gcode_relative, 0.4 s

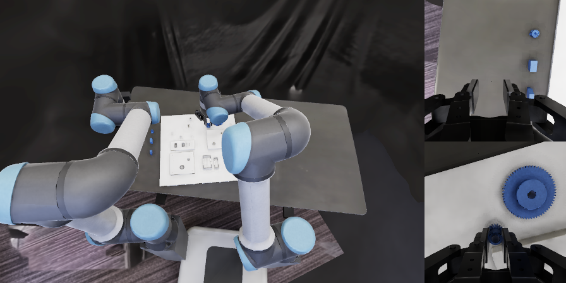R 526 98 47, 0 0 -100, -10 -100 1, 14. L 399 447 143, 0 0 -100, 17 -99 0, 28. Camera -151 37 1080, 48 3 -87, 8 -100 1

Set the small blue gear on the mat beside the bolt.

T1 G91 G1 X0.0 Y-0.5 Z18.4 A0.0 B0.0 C0.0 S0.0
T2 G91 G1 X0.0 Y0.0 Z0.0 A0.0 B0.0 C0.0 S28.4
